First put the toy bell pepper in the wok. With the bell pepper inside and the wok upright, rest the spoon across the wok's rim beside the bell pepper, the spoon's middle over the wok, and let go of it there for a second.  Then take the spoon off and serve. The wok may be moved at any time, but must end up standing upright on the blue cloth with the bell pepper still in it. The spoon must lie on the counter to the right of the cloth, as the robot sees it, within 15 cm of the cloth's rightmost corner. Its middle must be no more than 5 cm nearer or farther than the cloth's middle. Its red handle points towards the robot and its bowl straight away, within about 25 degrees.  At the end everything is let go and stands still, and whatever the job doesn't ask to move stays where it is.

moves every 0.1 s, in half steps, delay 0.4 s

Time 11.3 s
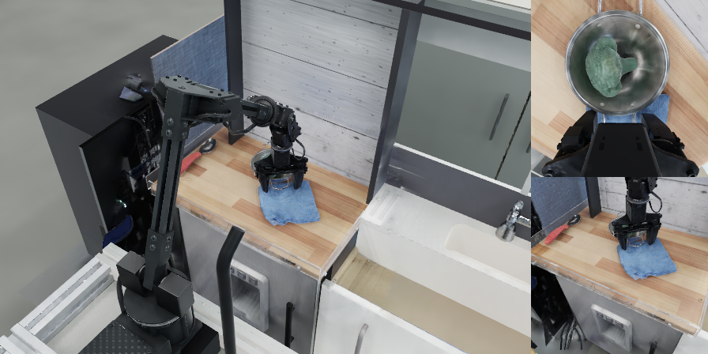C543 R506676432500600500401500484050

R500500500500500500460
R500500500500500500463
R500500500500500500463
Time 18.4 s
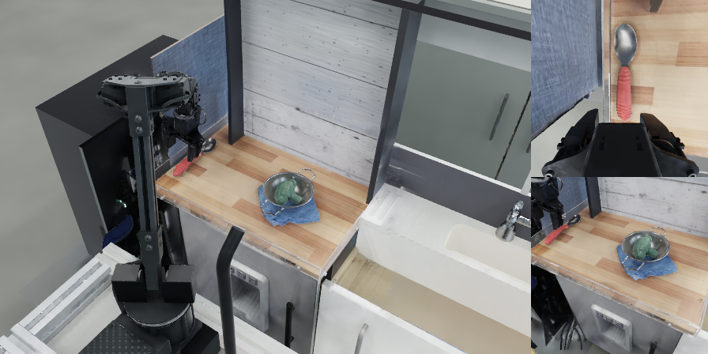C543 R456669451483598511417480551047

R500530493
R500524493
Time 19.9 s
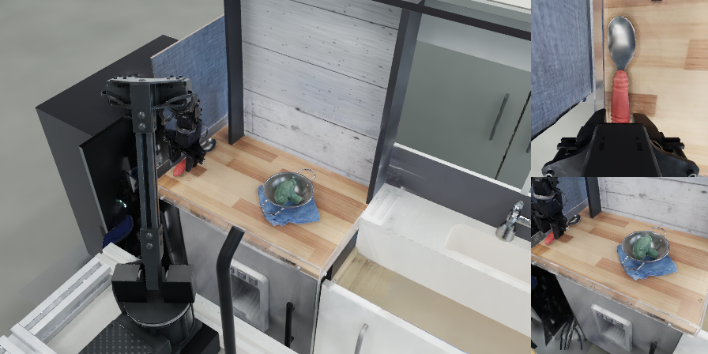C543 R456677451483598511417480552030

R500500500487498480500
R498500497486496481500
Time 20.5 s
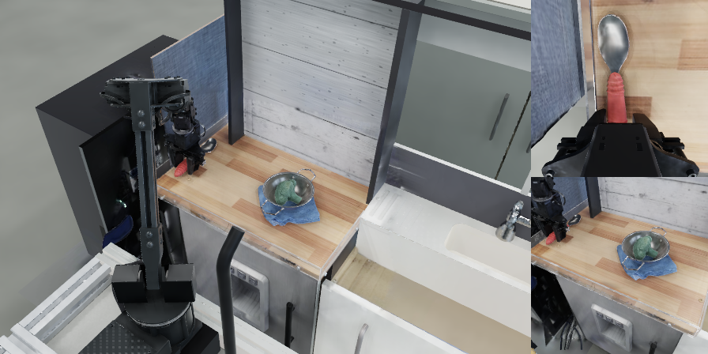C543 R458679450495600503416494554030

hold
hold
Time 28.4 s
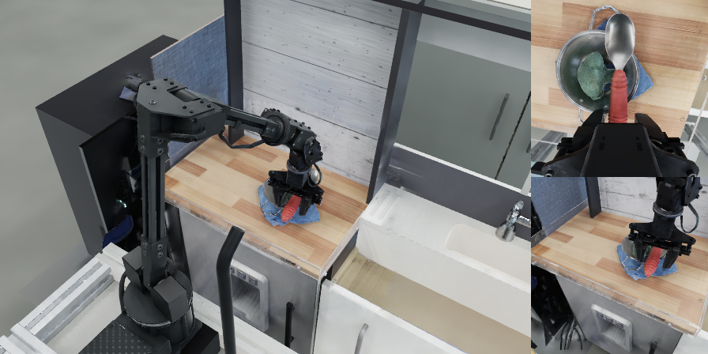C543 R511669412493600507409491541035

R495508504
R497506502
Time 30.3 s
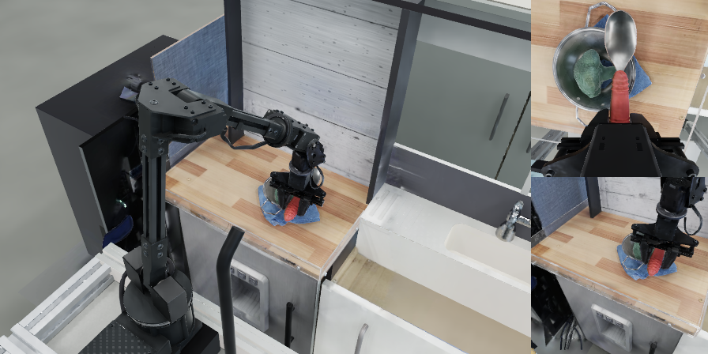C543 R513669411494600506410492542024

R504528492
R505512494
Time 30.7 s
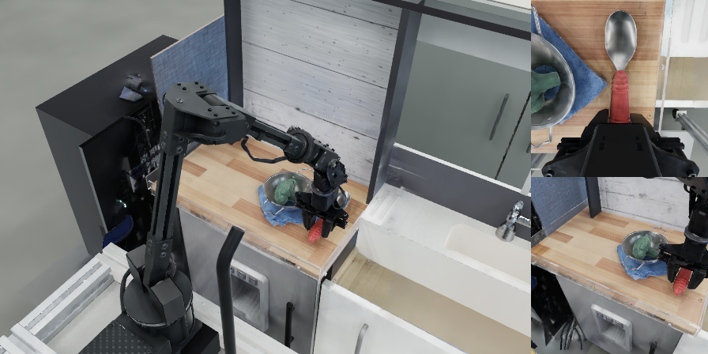C543 R523677404499600501416498554024

R505504494
R505502496
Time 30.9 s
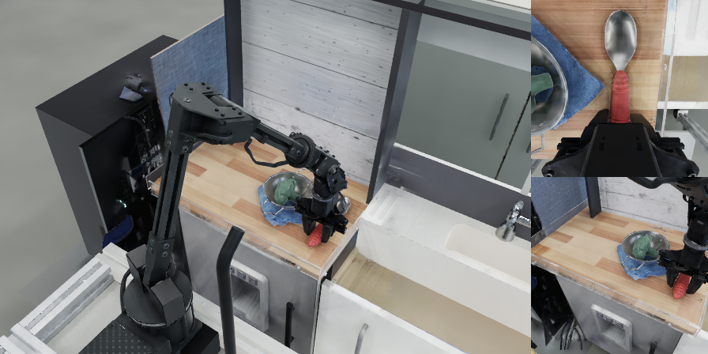C543 R523679404499600501416498554024

R505502496
R504504495
R504502495
R503502498
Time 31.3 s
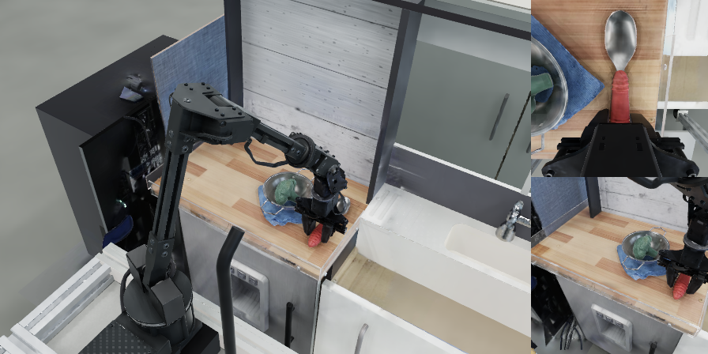C543 R523679404499600501416498554024

R502502499500500500514
R500502497500500500513
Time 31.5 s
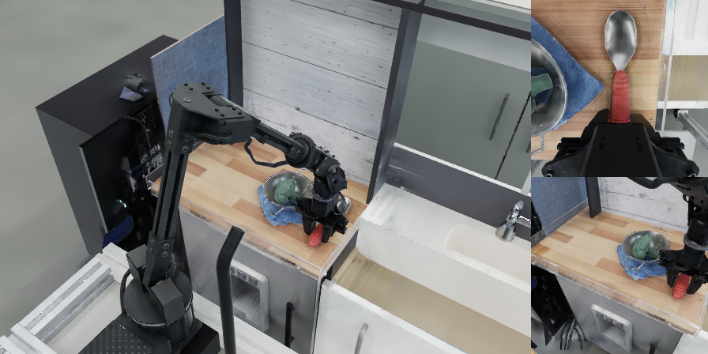C543 R523679404499600501416499555024

R500502497500500500510
R498496501
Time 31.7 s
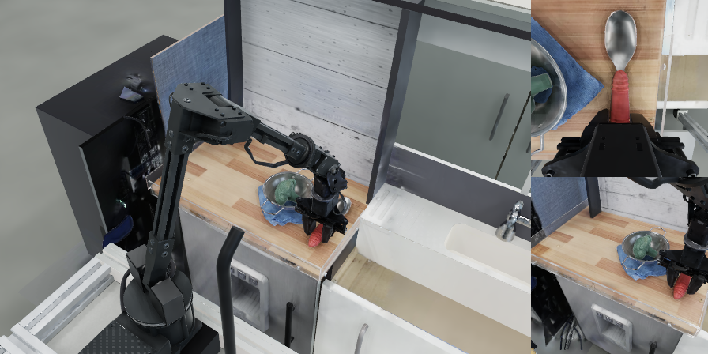C543 R523679404499600501416499555024

R500494503
R500496503
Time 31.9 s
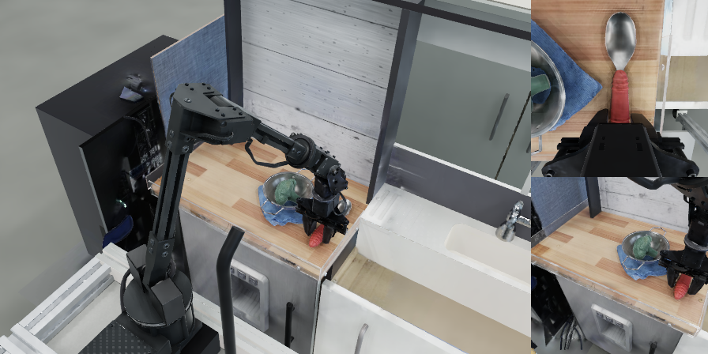C543 R524680404499600500416499555030

R501474502
R505448504
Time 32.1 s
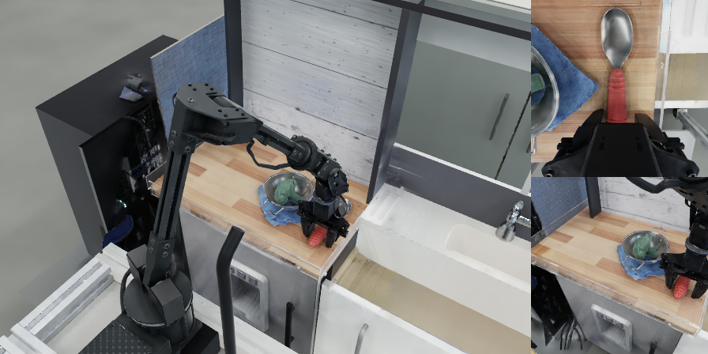C543 R524680403499600500417499555035

R503424500502498499500
R499410498
R496420491
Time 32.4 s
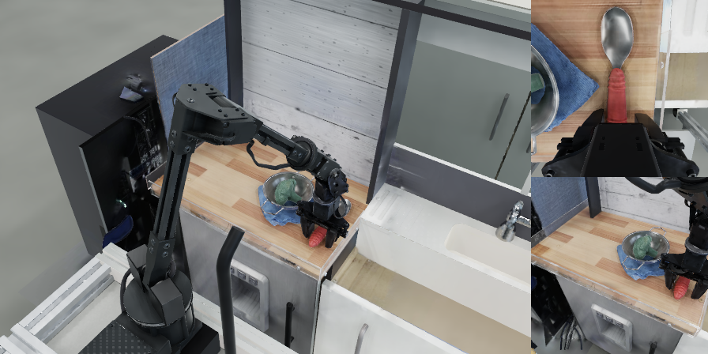C543 R524680403499600500417499555035

R495434486
R497464490
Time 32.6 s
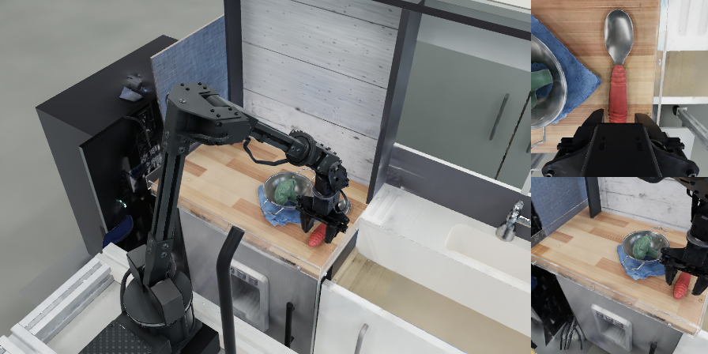C543 R523675403498600500417498555035

R500484497
R499494498
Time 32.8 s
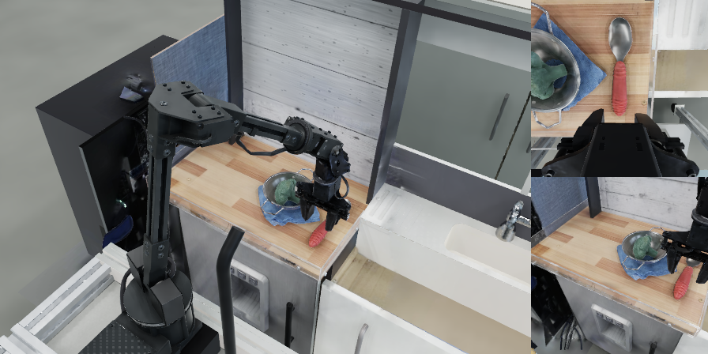C543 R523667403498600500417498555035

R499494498
R499496498
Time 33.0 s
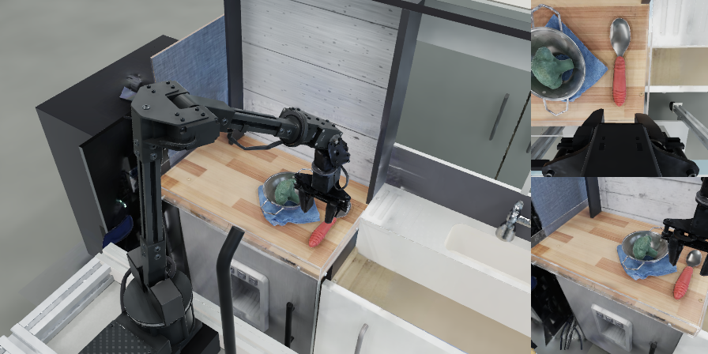C543 R522662402499600501417499555035

R499496498
R502496499
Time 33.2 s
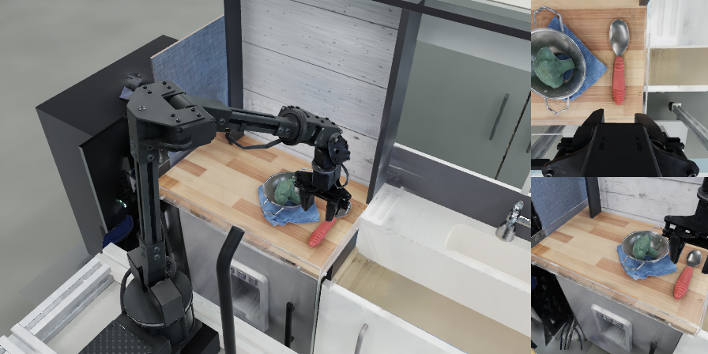C543 R522661401499600501417499555035

R502496499
hold
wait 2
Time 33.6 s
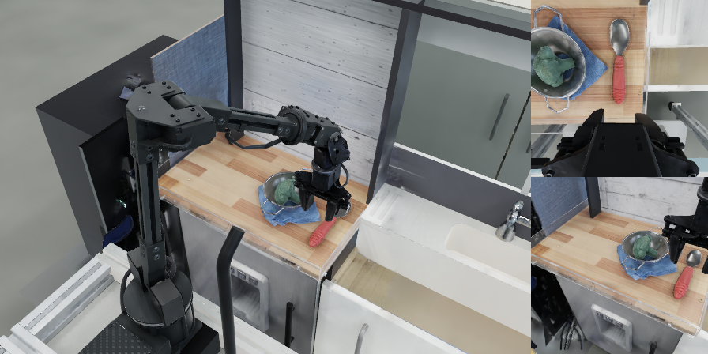C543 R522661401499600501416499555035

hold
hold
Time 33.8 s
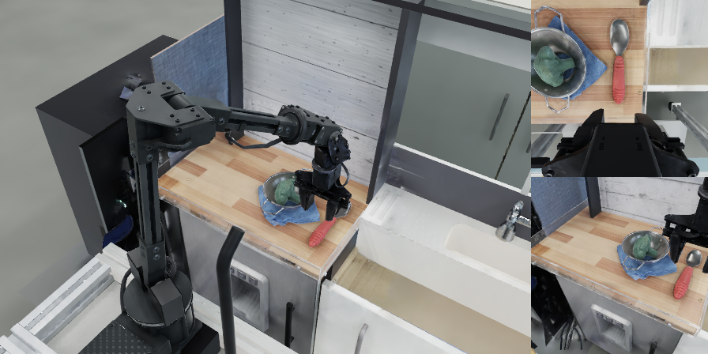C543 R522661401499600501416499555035

hold
hold
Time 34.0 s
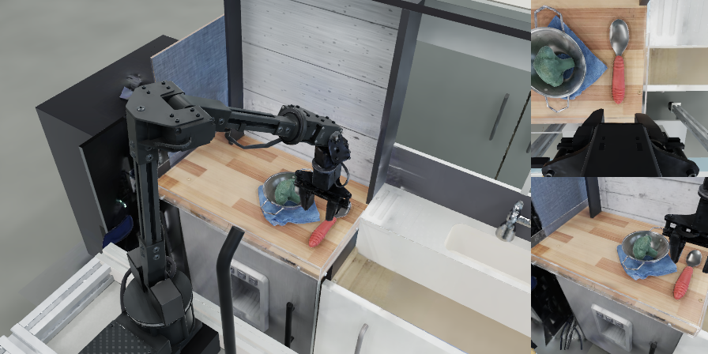C543 R522661401499600501416499555035

hold
hold
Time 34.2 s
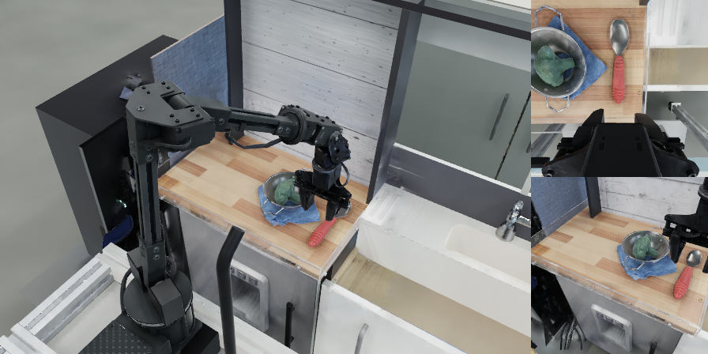C543 R522661401499600501416499555035

hold
hold
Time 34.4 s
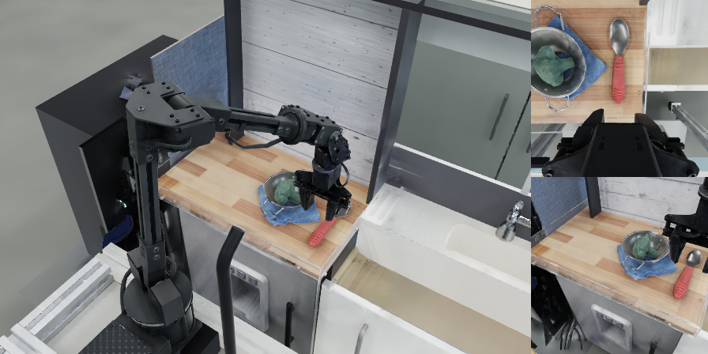C543 R522661401499600501416499555035

hold
hold
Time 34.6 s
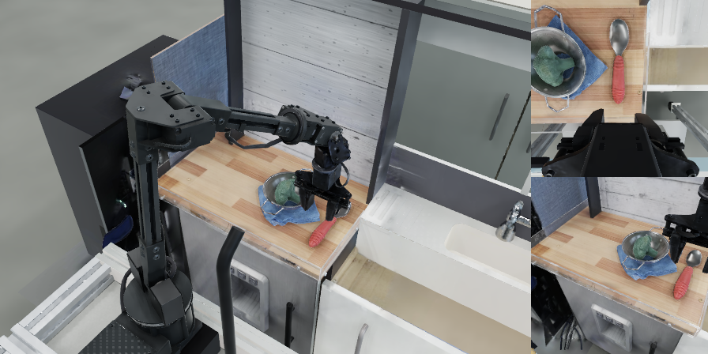C543 R522661401499600501416499555035

hold
hold
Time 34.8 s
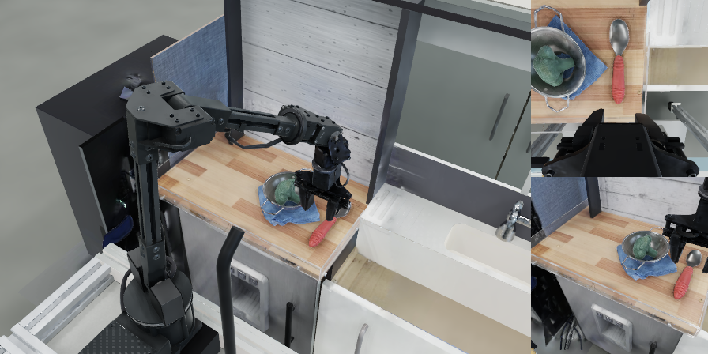C543 R522661401499600501416499555035

done
